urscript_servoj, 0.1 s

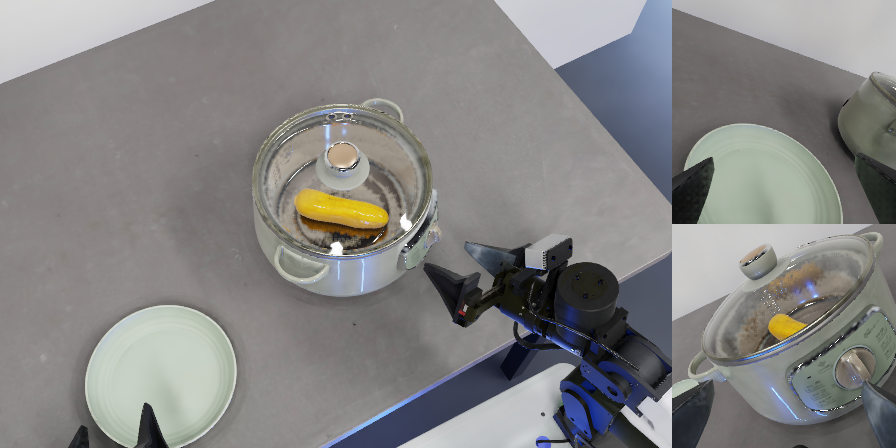R joints 14 7 5 -11 -9 30, 224 -215 148, 89 38 -25, 21 -83 -52, 88. L joints -10 0 1 -12 12 -24, 221 223 134, 90 -38 -23, -25 -86 45, 88. Camera -77 96 995, 42 -21 -88, -45 -89 0
servoj([0.2419, 0.1141, 0.0945, -0.1889, -0.1620, 0.5278]) # right
rq_move(0) # right
servoj([-0.1771, -0.0005, 0.0111, -0.2075, 0.2172, -0.4167]) # left
rq_move(0) # left

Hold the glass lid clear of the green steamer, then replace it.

servoj([0.2699, 0.3607, 0.3281, -0.2173, -0.1301, 0.4526]) # right
